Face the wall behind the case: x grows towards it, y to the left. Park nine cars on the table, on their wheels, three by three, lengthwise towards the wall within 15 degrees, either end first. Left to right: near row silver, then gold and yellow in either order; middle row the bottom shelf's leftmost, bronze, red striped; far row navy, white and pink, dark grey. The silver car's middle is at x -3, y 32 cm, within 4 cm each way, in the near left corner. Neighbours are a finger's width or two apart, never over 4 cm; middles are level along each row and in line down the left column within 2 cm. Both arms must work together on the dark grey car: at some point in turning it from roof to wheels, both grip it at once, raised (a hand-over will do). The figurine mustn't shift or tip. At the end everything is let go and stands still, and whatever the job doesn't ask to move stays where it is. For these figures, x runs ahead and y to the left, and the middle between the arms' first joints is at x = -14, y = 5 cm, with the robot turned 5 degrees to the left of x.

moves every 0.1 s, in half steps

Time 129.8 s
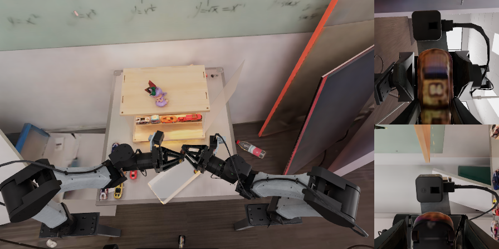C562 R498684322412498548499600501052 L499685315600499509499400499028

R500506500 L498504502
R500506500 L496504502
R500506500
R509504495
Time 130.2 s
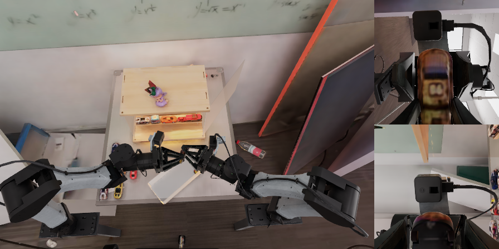C562 R498685322412500548500600500052 L499685315600500509500400500028

R519502490
R536500482 L488502497
R549504474 L480504498502500502490
R556518468497488490500 L468510500503498510490
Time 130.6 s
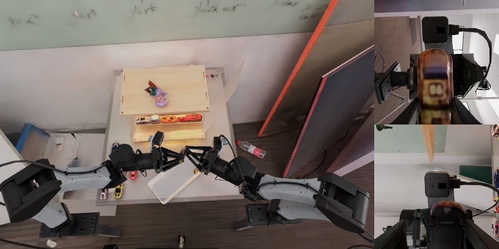C562 R502682319412498547498600501052 L498686314600501510501400500028

R556526468494474479500 L455510505504496517490
R543532473494448461500 L442516511509492527490
R529552473495426443500 L438522513514490538490
R510568465496406427484 L427544520516486556490
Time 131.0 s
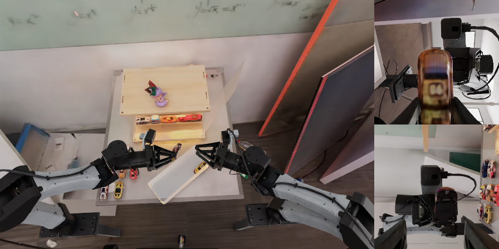C562 R510680320407506536508600503052 L492686317599509514510400498028

R504568448499390423484 L416566526518480573490
R512574435503384424491 L409584536518476587490
R524578428507382426500 L405588541519474593490
R537580424516384429500 L401598541521474597490
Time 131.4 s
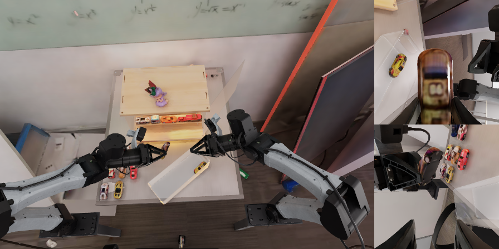C562 R506686320411544489541588522036 L480694322586543527547412492028

R547574429524382432500 L393606540521474599490
R552568436536380436500 L387608537521476599490
R558564436541378438500 L389604539521476597490
R562564439545382443500 L391606540519478595490
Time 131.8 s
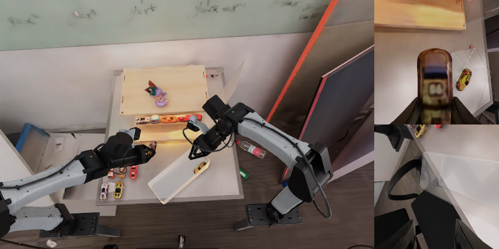C562 R506693317440571462541567562036 L467708328555572542581442493028

R566562451544390449500 L391606540519480595490
R566558471541400456500 L395598538518482591490
R555554490541406462500 L401588539518484585490
R548552504538412468500 L415574538512490568490
